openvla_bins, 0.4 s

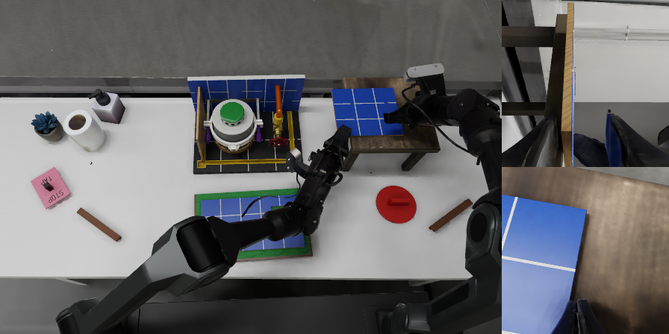R 353 -128 816, -11 -16 98, 98 -19 8, 0. L 204 -72 798, 48 -80 35, -2 -41 -91, 32. Camera 849, 0 -42 -91

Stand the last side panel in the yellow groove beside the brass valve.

128 128 128 128 129 127 0 132 121 131 128 128 128 85
